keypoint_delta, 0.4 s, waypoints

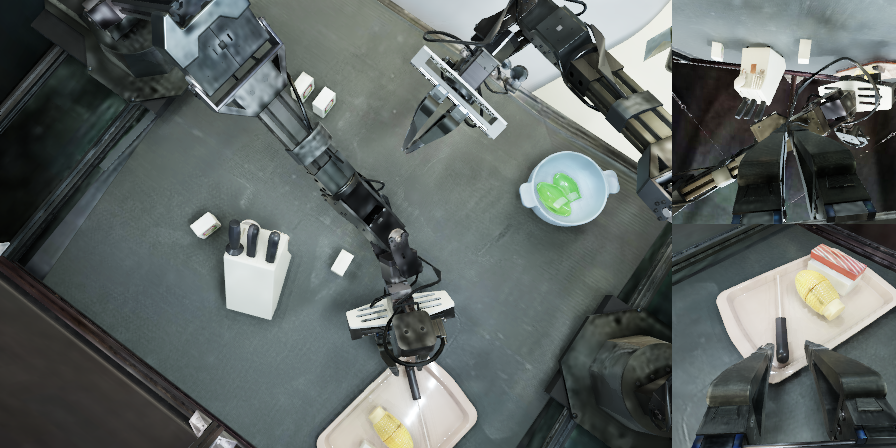R 109 725 -107, 17 46 -87, -98 -1 -20, 26. L 103 617 202, -64 40 -66, 76 20 -62, 0. Camera 763, 0 99 15, 100 0 0

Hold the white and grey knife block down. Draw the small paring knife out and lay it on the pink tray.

R501428517509496502501498498 L500498499504503499497501505
